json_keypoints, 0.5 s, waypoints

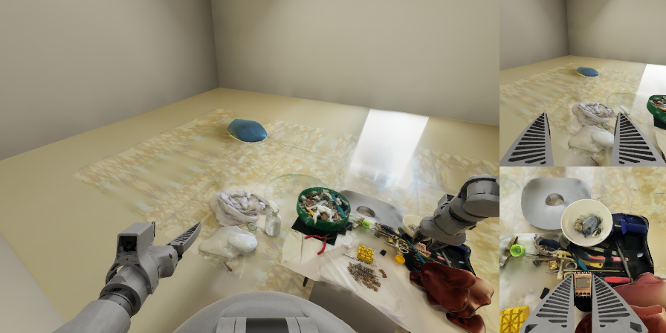R 490 -580 86, 26 -17 -95, -54 -84 0, 29. L 408 242 290, 93 -2 -36, -2 -100 0, 119. Base. Camera 38 26 737, 83 2 -56, 1 -100 -2
{"right": {"points": [458.5, -559.7, 200.5, 503.2, -559.0, 86.4, 476.6, -600.7, 86.5]}, "left": {"points": [295.6, 243.8, 332.7, 406.6, 172.4, 290.0, 408.8, 311.3, 289.5]}, "base": [0.0, 0.0, 0.000]}

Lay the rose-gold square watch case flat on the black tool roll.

{"right": {"points": [455.8, -618.6, 182.3, 499.8, -620.9, 68.4, 474.8, -659.1, 68.6]}, "left": {"points": [295.7, 243.8, 332.7, 406.6, 172.4, 289.9, 408.8, 311.3, 289.4]}}
